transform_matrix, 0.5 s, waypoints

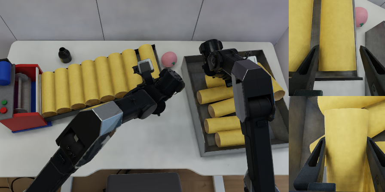R 492 -387 87, 25 -77 -59, -96 -12 -26, 54. L 443 -51 138, 81 -4 -58, 18 -94 30, 61. Camera -7 3 863, 47 -2 -88, -2 -100 1
right matrix: -0.127 -0.960 0.250 0.492 -0.633 -0.116 -0.766 -0.387 0.764 -0.255 -0.593 0.087; gripper: 0.054
left matrix: 0.555 0.176 0.813 0.443 0.349 -0.936 -0.036 -0.051 0.755 0.304 -0.581 0.138; gripper: 0.061

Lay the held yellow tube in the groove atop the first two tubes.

right matrix: -0.138 -0.960 0.242 0.489 -0.635 -0.102 -0.766 -0.385 0.760 -0.260 -0.596 0.111; gripper: 0.041
left matrix: 0.590 0.087 0.803 0.424 0.298 -0.947 -0.117 -0.039 0.750 0.308 -0.585 0.186; gripper: 0.078
